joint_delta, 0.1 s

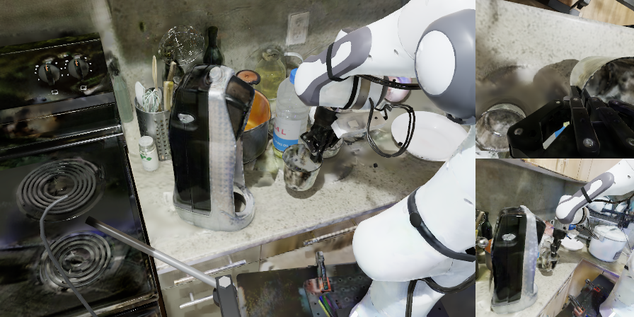R joints 4 -11 1 -152 12 139 -26, 401 54 123, -4 13 -99, -34 93 14, 7. Camera -357 369 888, 71 -10 -70, -14 -99 1

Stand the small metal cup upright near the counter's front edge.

R498501498499500504494494
